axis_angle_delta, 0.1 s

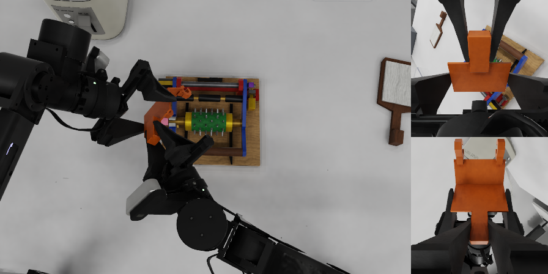R 296 88 237, 85 52 -10, -45 61 -66, 22. L 334 90 213, 4 -72 -69, -45 61 -66, 80. Camera 160 5 759, 24 0 -97, 2 -100 0

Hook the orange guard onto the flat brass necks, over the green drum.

right position: 0.0 0.0 0.0; gripper: 0.0
left position: 0.0 0.0 0.0; rotation: -0.83 0.39 0.40 0.1; gripper: 4.4
